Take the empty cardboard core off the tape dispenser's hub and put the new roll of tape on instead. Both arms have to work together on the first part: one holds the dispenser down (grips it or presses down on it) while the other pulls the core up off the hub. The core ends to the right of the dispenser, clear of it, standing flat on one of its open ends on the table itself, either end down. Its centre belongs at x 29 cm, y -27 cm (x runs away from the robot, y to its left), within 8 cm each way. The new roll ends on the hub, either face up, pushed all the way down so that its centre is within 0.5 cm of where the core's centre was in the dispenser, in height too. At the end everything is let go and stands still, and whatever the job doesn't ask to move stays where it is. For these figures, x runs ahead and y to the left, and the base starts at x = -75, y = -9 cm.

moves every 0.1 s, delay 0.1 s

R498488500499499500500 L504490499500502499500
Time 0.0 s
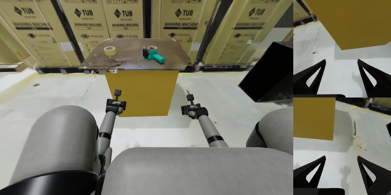C546 R584663378513571570598479503089e575604263 L443655384485565575597523499089e453604266

R495477498498498500500 L505481497500503499500
R491460499498496501500 L511468496499505499500
R488453499496495501500 L515464493498506498500
R488449499496494501500 L517460492498507498500
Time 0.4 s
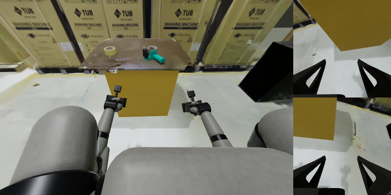C546 R582650377510574567598480507089e578603263 L447641383491565576598521493089e450603265

R488446500497494501500 L516459492498507498500
R488446499496494501500 L516458493498507498500
R489447499496494501500 L515455495499507498500
R489446500497495501500 L515452497500507498500
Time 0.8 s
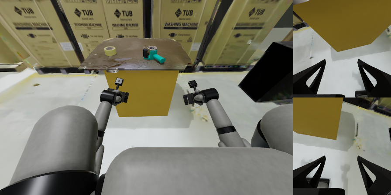C546 R577629377504577563597482516089e583598268 L455624380502567574597517482089e445601265

R489445499497495501500 L514452496500506498500
R488446499496494501500 L514453496500506498500
R489444501496494500500 L516452496500507498500
R487444502496494500500 L518454496499507498500
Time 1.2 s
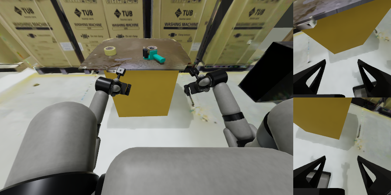C546 R570608376497581558596486526089e589588277 L463605377513567573595513472089e442596269

R491444502496494499500 L519454496499508498500
R488447503494493499500 L523455495500509497489
R480446504493491500500 L526456492499509497489
R473447508492490500500 L532457491499510497483
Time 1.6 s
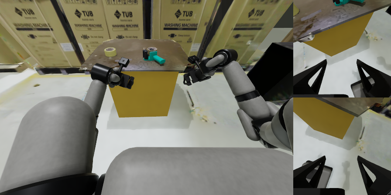C546 R565593379490585551593489536089e596569289 L473593376524567570591509460078e441592277

R468451511491489500500 L536459491499511496488
R468465512492489500500 L535468492499511496477e499482517
R470475512493490501500 L534479492499510496483e500487514
R474481511495492501500e486445513 L526485494499507498492
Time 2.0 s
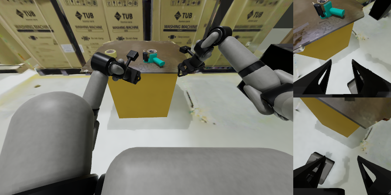C546 R555584385483592537586495552089e596549300 L491584373540566563584502445047e444589283

R478486508496493501500e487455508 L525491494499506498480
R483485507498495501500 L531490493499508497480
R486487507499496501500 L530492492499508497490
R488495502499496501500e492478501 L524492495499506498484
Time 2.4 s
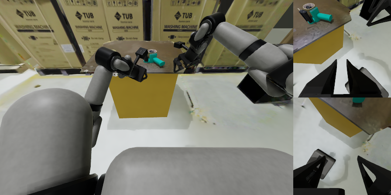C546 R549580388480593531582499557089e592535303 L502581370549566557577499436026e446587286

R493499499e496482499 L520494496499504498484
R498498499 L517495497499504498493
R502496501 L514496498499503499500e496490505
R500498501 L511497500500502499500e494489505
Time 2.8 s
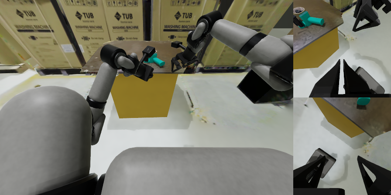C546 R547581388479593530581499559089e590530303 L511579367555565552572495430008e447586289

Re498487498 L503497503
Re497484497 L501499502500500500492
R501497499 L505500500499501500492
R501496501 L506499501499501500500
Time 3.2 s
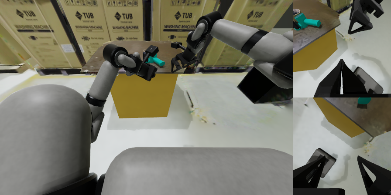C546 R547581388479593530581499559089e590528303 L513578367556565552570495429000e446584290

L506498501500501499500e494491503
L506497500500501499500e492489503
Re496486498 L501498502
Re496487498 L498499504
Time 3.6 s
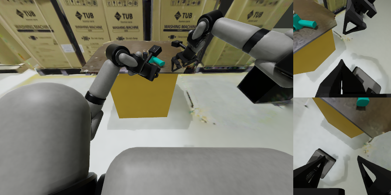C546 R547581388478593530580500559089e589527303 L516577366559564550568494427000e445582291

R502498501 L499500503
R501497501 L499501503
L499500503
L499499502
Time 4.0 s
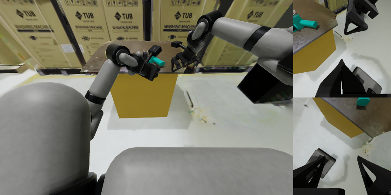C546 R547581388479593530581499559089e589525302 L516578366558564550569494428000e445581291

hold
hold
hold
hold
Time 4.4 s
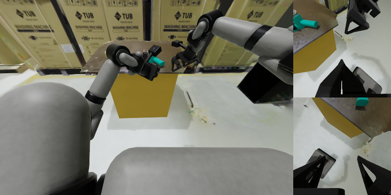C546 R547580388479593530581499559089e589525303 L516578366558564550569494428000e444581291

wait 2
B505501500
B509502500
B514504500
B517505500
B519505500
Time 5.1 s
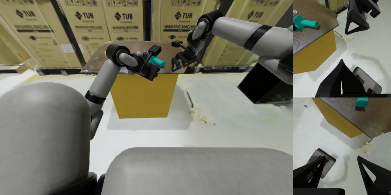C545 R548577388479593530581499558089e588521302 L516574367558564550568494427000e444578292

B519505500
B519505500
B519505500
B519505500
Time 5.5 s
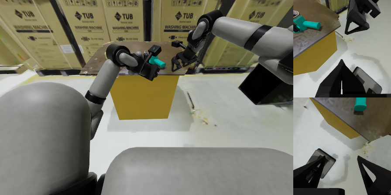C546 R546579387479593530581499559089e587523300 L514576365558564550569494428000e443580290

B519505500
B519505500
B519505500
B519505500
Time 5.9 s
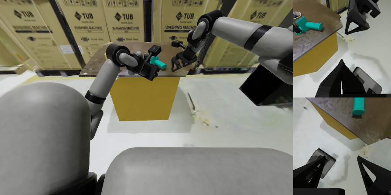C545 R546576392480593531582499557089e586520305 L514573371559564549567494426000e442577297

B519505500
B519505500
B519505500
B519505500
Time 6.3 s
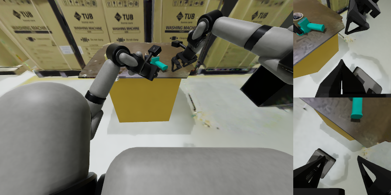C546 R545579387479593530581499559089e586523301 L513576365558564550569494427000e442580290

B519505500
B519505500
B518505500
B518505500
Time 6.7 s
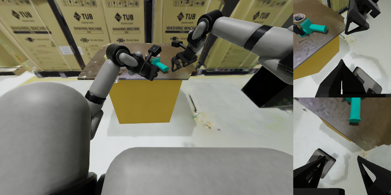C546 R546580387479593531581499558089e586524300 L514578365559564550568494427000e442581290

B518505500
B519505500
B519505500
B519505500
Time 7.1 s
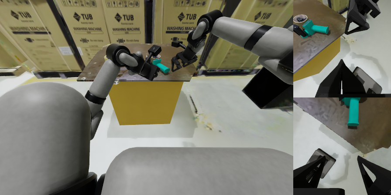C545 R548583392479593530581499559089e589527305 L516580370558564550569494428000e445584294

B519505500
B519505500
B519505500
B519505500
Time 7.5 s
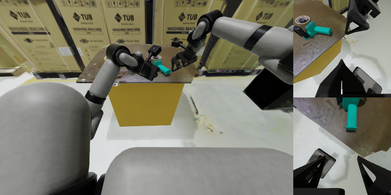C546 R546579388479593530581499559089e587523302 L514576366558564550569494428000e443579291

B519505500
B519505500
B519505500
B519505500
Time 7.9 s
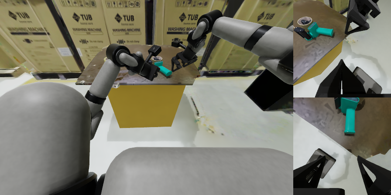C545 R547580387479593531581499558089e587524300 L515577365559564550568494427000e443581291

B519505500
B519505500
B518505500
B518505500
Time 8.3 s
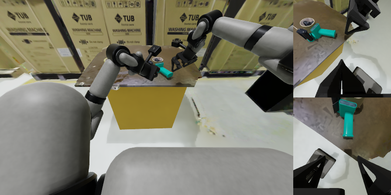C545 R546578388479593530581499559089e588522302 L514575366558564550569494428000e443579290

B518505500
B519505500
B519505500
B519505500
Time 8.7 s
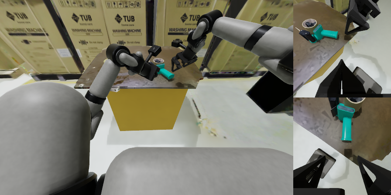C546 R546579388479593531582499558089e587523301 L514576367559564549568494427000e442580292

B519505500
B519505500
B519505500
B519505500
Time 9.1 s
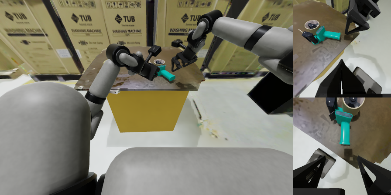C546 R544580384479593530581499559089e585524297 L512577362558564550569494428000e441581287

B519505500
B519505500
B519505500
B519505500
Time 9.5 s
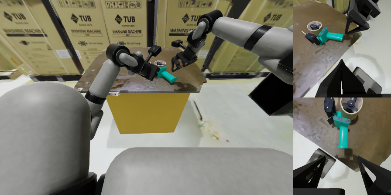C545 R545578388479593531581499558089e585522301 L513576366559564549568494427000e441579292

B519505500
B519505500
B519505500
B519505500
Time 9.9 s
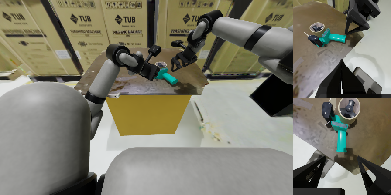C545 R547579388479593530581499559089e588523301 L515576366558564550569494427000e443580291

B519505500
B519505500
B519505500
B519505500
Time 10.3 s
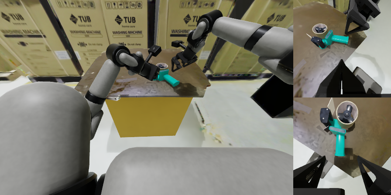C545 R545575387479593530581499558089e586519300 L513572365558564550568494427000e441576290

B519505500
B519505500
B518505500
B518505500
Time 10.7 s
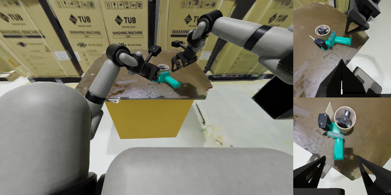C546 R547579389479593530581499559089e588523302 L515577367558564550569494428000e444580292

B518505500
B519505500
B519505500
B519505500
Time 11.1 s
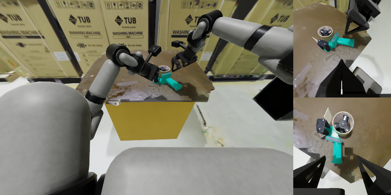C545 R545574389479593530581499559089e586518302 L513571367558564550569494428000e442575292

B519505500
B519505500
B519505500
B519505500
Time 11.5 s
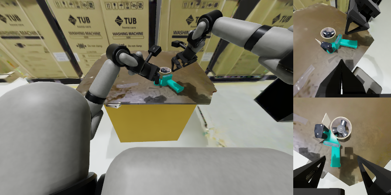C546 R546579388479593530581499559089e587523301 L514577366558564550569494428000e443580291

B519505500
B519505500
B519505500
B519505500
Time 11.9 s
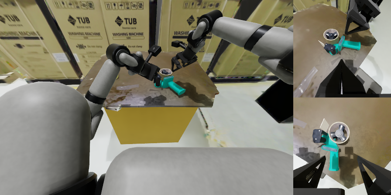C546 R547582387479593530580499559089e589526301 L515579365558564551569494428000e445583289

B519505500
B519505500
B519505500
B519505500
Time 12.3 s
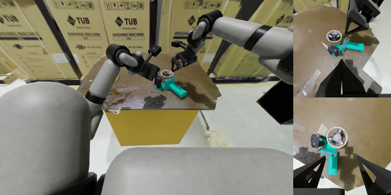C545 R546579390479593530581499558089e587523303 L514576368558564550568494427000e443580293

B519505500
B519505500
B518505500
B518505500
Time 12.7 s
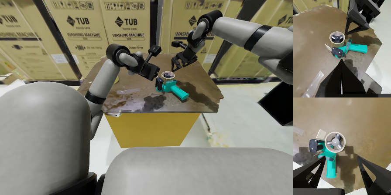C546 R544583390479593531581499558089e584526303 L512580369559564550568494427000e440583294

B514504500
B509502500
B505501500
hold
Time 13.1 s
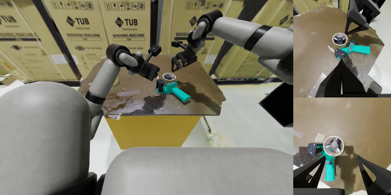C545 R548581383479593531581499558089e589525296 L516578361559564550568494427000e444582287

hold
hold
hold
R497503504502499502483 L505505506500501498500
R494507509503498503483 L511510512499501497500
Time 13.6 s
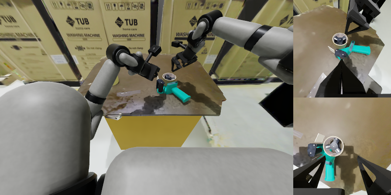C545 R548581384478592532581499558080e589526296 L517578362560563550568493427000e444582287

R494511510504498504475 L513517515498500497500
R493514510504498504484 L515516516499500495500
R492513510504497504474 L514514511500501496500
R492511511505497504483 L509513506500501498500
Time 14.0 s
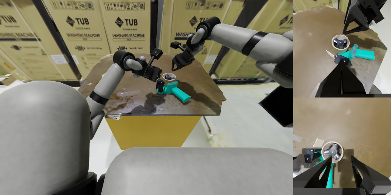C545 R546585388472589537579500561045e589529297 L522586368562561549568489427000e445581287

R492510510505497504477 L505512502
R493511508504497503486 L502515500
R495506504502498502494 L501512499
R497502501 L499514497
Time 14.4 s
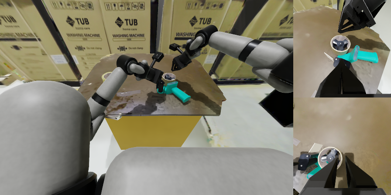C545 R544589392468585541578499563021e590532297 L523590369563560549567489427000e444582287

R497500500 L499512497
R497500500 L499512496
R497499500 L500509496
R497500500 L500511496
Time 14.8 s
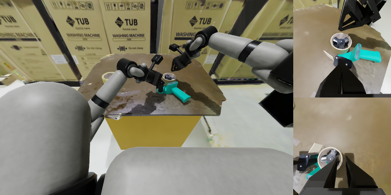C545 R544589392467585541578500563021e590532297 L523591370564559550567489427000e443582286

R498500500 L499514495
L498517494
L498519493497500501500
L498519493496500501500
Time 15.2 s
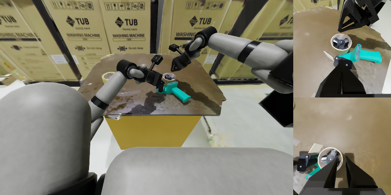C545 R543589392467585540577500563021e590532297 L523591370564557551567490427000e443583285

L498519493496500501500
L497519493496500502500
L497519493496500502500
L497519493495501502500
